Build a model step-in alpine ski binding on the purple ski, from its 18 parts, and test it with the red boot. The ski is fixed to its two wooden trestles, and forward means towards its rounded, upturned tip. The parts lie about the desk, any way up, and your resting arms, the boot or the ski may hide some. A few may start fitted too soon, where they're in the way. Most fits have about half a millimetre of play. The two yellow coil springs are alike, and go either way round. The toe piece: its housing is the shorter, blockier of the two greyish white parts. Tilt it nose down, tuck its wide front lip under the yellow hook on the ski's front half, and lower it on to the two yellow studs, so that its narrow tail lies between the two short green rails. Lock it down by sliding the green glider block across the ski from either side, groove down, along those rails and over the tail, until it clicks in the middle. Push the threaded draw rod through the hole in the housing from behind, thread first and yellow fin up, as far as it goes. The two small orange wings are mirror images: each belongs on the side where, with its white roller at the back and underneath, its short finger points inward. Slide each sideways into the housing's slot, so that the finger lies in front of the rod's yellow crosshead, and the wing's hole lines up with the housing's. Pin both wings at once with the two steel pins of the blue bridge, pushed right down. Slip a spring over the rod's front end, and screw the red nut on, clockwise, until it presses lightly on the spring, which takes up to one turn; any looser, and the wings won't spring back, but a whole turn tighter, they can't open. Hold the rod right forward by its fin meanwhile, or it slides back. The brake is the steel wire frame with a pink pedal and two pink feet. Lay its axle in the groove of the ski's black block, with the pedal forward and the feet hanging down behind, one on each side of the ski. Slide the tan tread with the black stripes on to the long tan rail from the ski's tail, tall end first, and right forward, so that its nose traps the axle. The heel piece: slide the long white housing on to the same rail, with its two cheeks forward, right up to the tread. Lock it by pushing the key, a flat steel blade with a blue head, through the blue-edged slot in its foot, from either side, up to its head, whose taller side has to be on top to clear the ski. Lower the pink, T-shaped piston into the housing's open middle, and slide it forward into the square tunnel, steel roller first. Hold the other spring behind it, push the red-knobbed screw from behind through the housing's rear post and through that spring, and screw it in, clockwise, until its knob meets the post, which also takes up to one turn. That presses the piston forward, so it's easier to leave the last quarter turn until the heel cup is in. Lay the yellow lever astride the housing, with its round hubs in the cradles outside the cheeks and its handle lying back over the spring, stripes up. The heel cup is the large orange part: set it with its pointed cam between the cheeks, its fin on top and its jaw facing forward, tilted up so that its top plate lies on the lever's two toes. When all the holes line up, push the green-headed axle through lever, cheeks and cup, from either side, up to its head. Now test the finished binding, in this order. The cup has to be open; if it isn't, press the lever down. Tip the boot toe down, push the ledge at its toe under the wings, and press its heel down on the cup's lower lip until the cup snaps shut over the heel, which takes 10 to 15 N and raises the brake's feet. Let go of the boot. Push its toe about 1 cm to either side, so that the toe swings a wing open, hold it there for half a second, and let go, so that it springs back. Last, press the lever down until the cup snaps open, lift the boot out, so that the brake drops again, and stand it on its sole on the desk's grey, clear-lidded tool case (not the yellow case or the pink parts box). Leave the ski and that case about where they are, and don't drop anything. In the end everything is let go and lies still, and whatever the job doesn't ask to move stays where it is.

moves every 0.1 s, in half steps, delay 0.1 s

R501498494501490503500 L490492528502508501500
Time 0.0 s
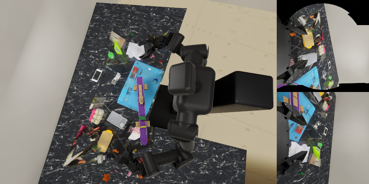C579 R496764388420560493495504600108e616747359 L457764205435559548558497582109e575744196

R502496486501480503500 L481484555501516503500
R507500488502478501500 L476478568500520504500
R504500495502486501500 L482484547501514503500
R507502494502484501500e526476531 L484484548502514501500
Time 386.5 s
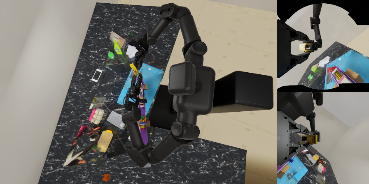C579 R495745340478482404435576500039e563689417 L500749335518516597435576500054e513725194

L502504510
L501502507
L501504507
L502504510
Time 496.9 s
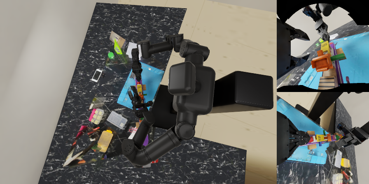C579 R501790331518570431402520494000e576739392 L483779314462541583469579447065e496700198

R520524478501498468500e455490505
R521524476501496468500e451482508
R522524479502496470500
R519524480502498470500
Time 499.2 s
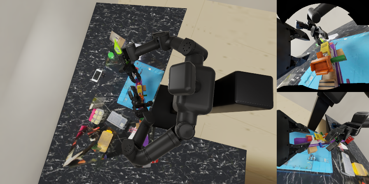C579 R499789329542561433414550492045e555731393 L483779314462541583469579447065e496700198

R517500501496498535500
R514500502496500535500e560480543
R514500502496500535500e561476541
R517502505498498536500
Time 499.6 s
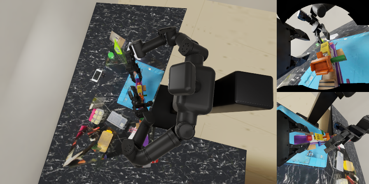C579 R500789329524568431404525491045e567729400 L483779314462541583469579447065e496700198

R517504501498498536500
R516504503498500536500
R516504503496500535500
R516506503497500533500
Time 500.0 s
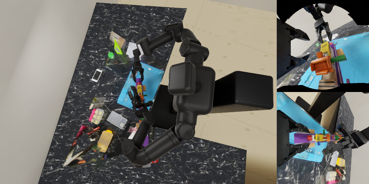C579 R501789329504570429401496491045e578725406 L483779314462541583469579447065e496700198

R516506503499500534500
R517504501498498536500
R517506501496498535500
R517508501497500533500
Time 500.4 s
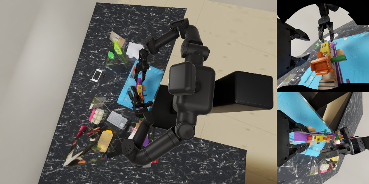C579 R502789328484567427406468491045e588720409 L483779314462541583469579447065e496700198

R516510503497500533500
R514508502497500533500e535494500
R512510503499500534500e532500496
R511508500497500533500
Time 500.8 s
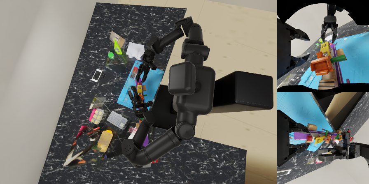C579 R503790329466558426418443492045e594718409 L483779314462541583469579447065e496700198

R511508500497500533500
R508510501496500535500
R509510499496500535500
R509510499497500533500
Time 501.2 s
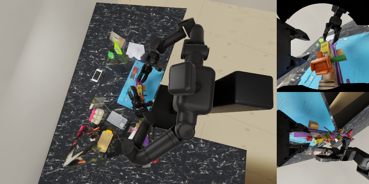C579 R503791329452545425437423494045e598720408 L483779314462541583469579447065e496700198

R507506499496500535500
R506506501497500518500
R506506501
hold
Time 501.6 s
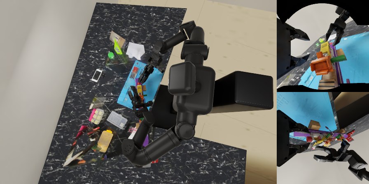C579 R504792328446536424449414495045e600723405 L483779314462541583469579447065e496700198

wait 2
R495502496
R492504492499500502500
R491502490
R491504490
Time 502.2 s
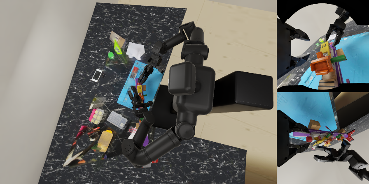C579 R503792327446535424450414496045e599724404 L483779314462541583469579447065e496700198

R491504490501498503500
R491504490
R494504493
R499504497
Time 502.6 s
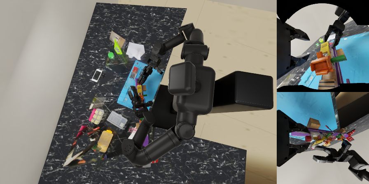C579 R502792325446534423451413496045e599726403 L483779314462541583469579447065e496700198

R502504501
R502504501
R502504501
R502504501
R502504501
R502504501
R502504501
R502504501
R502504501
R502504501
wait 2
R500504500500500500494
R500504500500500500494
R500504500500500500488
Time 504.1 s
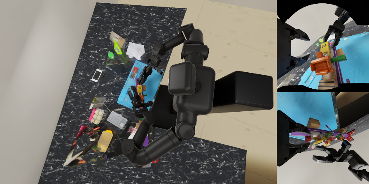C579 R502793325446534423451413495040e598726403 L483779314462541583469579447065e496700198

R500500500500500500488
R500498500500500500488
R497496501500502500488
R498498499500500500488
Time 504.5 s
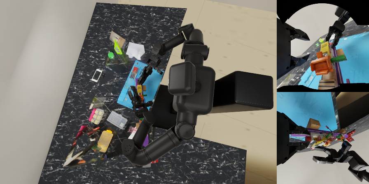C579 R502793325446535423451413495030e598726403 L483779314462541583469579447065e496700198

R500498500500500500488
R500498500500500500494
R498498499500500500494
R498498499500500500494
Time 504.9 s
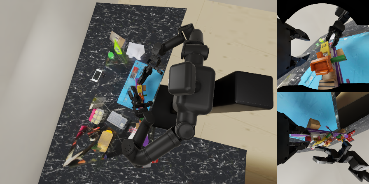C579 R502793325446535423451413495030e598726403 L483779314462541583469579447065e496700198

R500498500500500500504
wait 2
R500498500499502493490
R500500500498502484490
R500500500500502480490
R500498500502500479490
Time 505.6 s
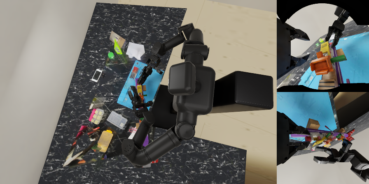C579 R502793325449539423443418496030e598726404 L483779314462541583469579447065e496700198

R500498500502500479490
R500498500503500477490
R498498499501500477490
R498498499501500477490
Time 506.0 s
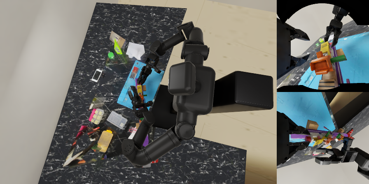C579 R502793325457549424429429495030e597724405 L483779314462541583469579447065e496700198

R498498499503500477490
R498498499503500477490
R498498499504500476490
R498498499504500476490
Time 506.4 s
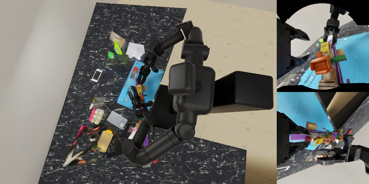C579 R502793325467557425418444494030e594723406 L483779314462541583469579447065e496700198

R498498499501500477490
R498498499502500475490
R496498498504500476490
R496498498503500477490
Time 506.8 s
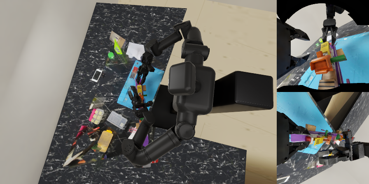C579 R502793325478564427409460492030e591724406 L483779314462541583469579447065e496700198

R496498498501500477490
R496498498502500475490
R496498498502502475490
R494498498504502476490
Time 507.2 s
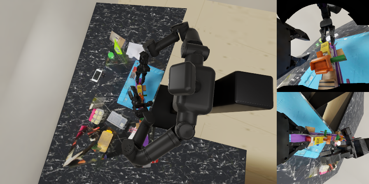C579 R502793325491568428403478492030e586726405 L483779314462541583469579447065e496700198

R494498498503500477490
R494498498501500477490
R494498498502502475490
R494498498502502475490
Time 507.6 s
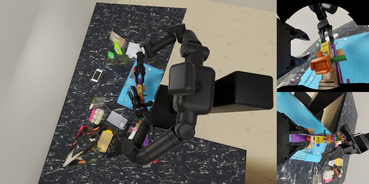C579 R502793325504571429400497491030e580729403 L483779314462541583469579447065e496700198

R494498498501500477490
R494498499503500477490
R494498499504502476490
R494498498502502475490e464516478
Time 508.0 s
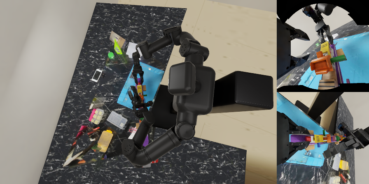C579 R502793325517570431402516491030e573731400 L483779314462541583469579447065e496700198

R494500498501500477490e464514478
R494500498501500477490
R494500499504502476490
R494500499504502476490
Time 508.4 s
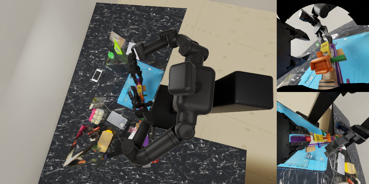C579 R503793325530567432406534492030e565733396 L483779314462541583469579447065e496700198

R494500498503500477490
R493500497503500477490
R494500499504502476490e449482491
R494500499504502476490e449478493
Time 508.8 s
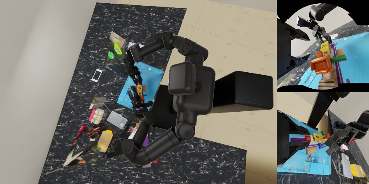C579 R503793325542561433414551493030e557733392 L483779314462541583469579447065e496700198

R494500499503500477490
R494500499504500476490
R494500499504500476490
R494502499503500477490e451476483
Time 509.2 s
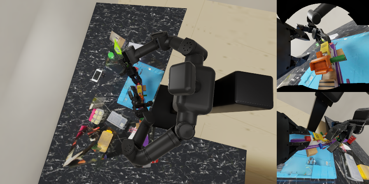C579 R503793325553554435425566493030e548730390 L483779314462541583469579447065e496700198

R494502499503502488490e467478497
R494502499
R494502499
R494502499
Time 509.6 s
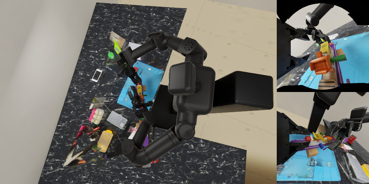C579 R503793325556551435429571494030e544728388 L483779314462541583469579447065e496700198

R494502498
R494502498
R494502499
R494502499
R494502499
R494502499
R494502499
R494502498
R496502498
R498500499500500500515
R498498499500500500515
R494494504500500500512
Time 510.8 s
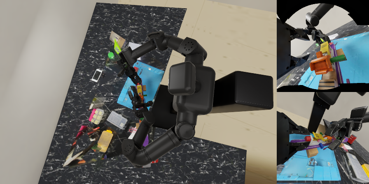C579 R502794325556551435429570495039e543727389 L483779314462541583469579447065e496700198

R492488508498500499505e486474513
R491486511e482468516
R487486521
R493488512497498516500
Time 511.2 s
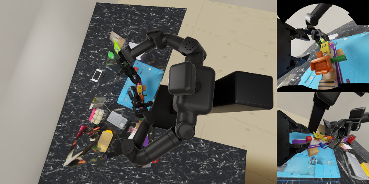C579 R500792328556551435429571495043e543724391 L483779314462541583469579447065e496700198

R500490504494498530500
R508488501493498532500
R512492498494498530500e544482545
R512492497494498530500e546482541
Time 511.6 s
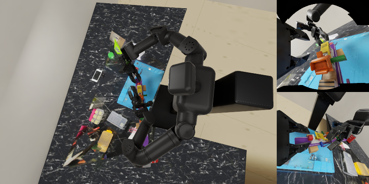C579 R499791328542561433415552493043e549721398 L483779314462541583469579447065e496700198

R513494499496498531500
R512494497494498530500
R513494499494498530500
R512494498496498531500
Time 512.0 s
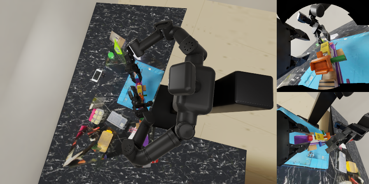C579 R500791329527568432405530492043e559718405 L483779314462541583469579447065e496700198

R514496497496498531500
R514496497496498531500
R514496497496498529500
R512496497496498531500
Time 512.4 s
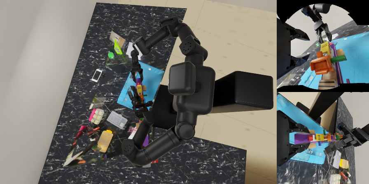C579 R500790329511571431401506491043e568715410 L483779314462541583469579447065e496700198

R514498497496498531500
R516500498496498529500
R515500495495498528500
R513504490497498518500
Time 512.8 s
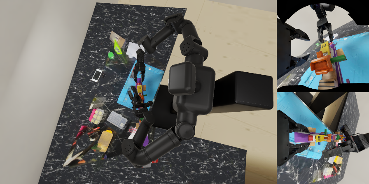C579 R501790329493570429402482491043e575712413 L483779314462541583469579447065e496700198

R512508488499498508500
R509504484
R508504486
R505504483
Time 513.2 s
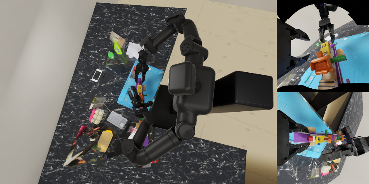C579 R502792327491570429403478491043e577712413 L483779314462541583469579447065e496700198

R503506484e503518493
R503506488e503516493
R503502493
R504500495
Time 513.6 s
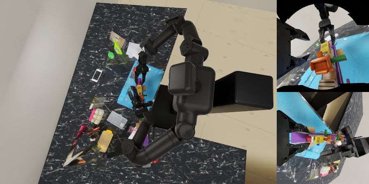C579 R502793326491569429403478490043e577714412 L483779314462541583469579447065e496700198

R502498496
R502498496
R502496496
R502496496
R502496496
R502496496
R502496496
R502498496
R502498494
R503498497
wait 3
R501500498500500500460
R500500500500500500460
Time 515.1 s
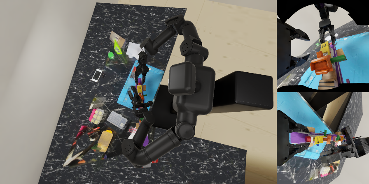C579 R502793325492569428403478490033e577715412 L483779314462541583469579447065e496700198

R500500500500500500468
R500500500500500500473
R500500500500500500473
R500500500500500500473
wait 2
R500500500500500489490
R500500500502500479490
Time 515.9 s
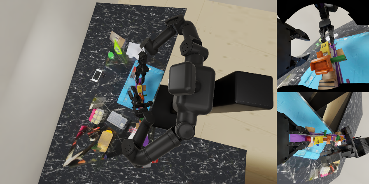C579 R502793325493569428402481491029e576715411 L483779314462541583469579447065e496700198

R500500500502500475490
R500500500502500475490
R500500500502500475490
R500500500502500475490
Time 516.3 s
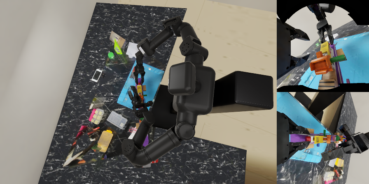C579 R502793325506571429400499490030e571717409 L483779314462541583469579447065e496700198

R500502500502500475490
R500502500504500476490
R500502500505500474490
R500502500503500473490
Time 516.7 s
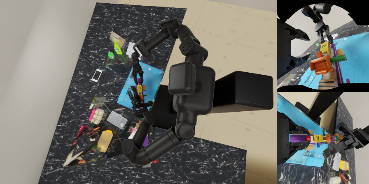C579 R502793325519570431402518491030e565720407 L483779314462541583469579447065e496700198

R500502500502500475490
R500502500502500475490
R500502500502500475490
R500502500505500474490
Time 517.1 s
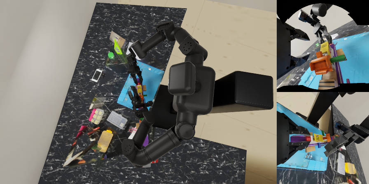C579 R502793325531566432407535491029e558722403 L483779314462541583469579447065e496700198

R500502500505500474490
R500502500502500475490e466514473
R501502498502500475490e467512471
R501502498503500473490
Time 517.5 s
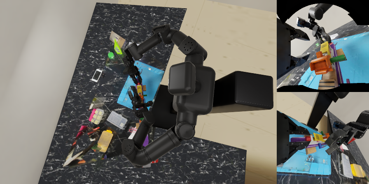C579 R502793325543560433415552492028e551724398 L483779314462541583469579447065e496700198

R501502498503500473490
R501502498503500473490
R500502500502500475490
R500502500504500476490
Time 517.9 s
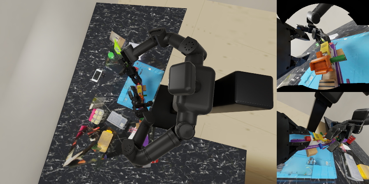C579 R502793325554552434426567493030e545724392 L483779314462541583469579447065e496700198

R501502498503500484490e471488486
Re484488497
hold
hold
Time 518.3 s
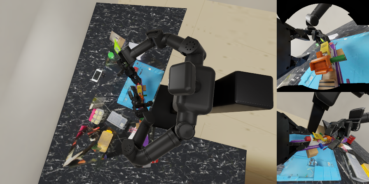C579 R502793325557549434431572494030e541723390 L483779314462541583469579447065e496700198

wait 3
R505502504
R509502510
R512500514
R513500516
